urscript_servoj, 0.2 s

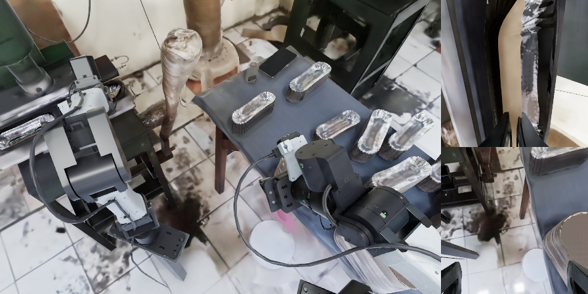R joints 58 59 61 -48 7 7, 174 -21 244, 47 52 -72, 74 -67 0, 83. L joints 44 85 54 -15 -8 -99, 275 556 135, 40 57 -72, 40 60 69, 8. Camera -120 1 790, 49 19 -85, 36 -93 0
servoj([1.0177, 1.0353, 1.0718, -0.8433, 0.1247, 0.1268]) # right
rq_move(39) # right
servoj([0.7661, 1.4844, 0.9417, -0.2675, -0.1351, -1.7224]) # left
rq_move(235) # left

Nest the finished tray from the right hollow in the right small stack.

rq_move(37) # right
servoj([0.7578, 1.4779, 0.9214, -0.2552, -0.1551, -1.7271]) # left
rq_move(255) # left
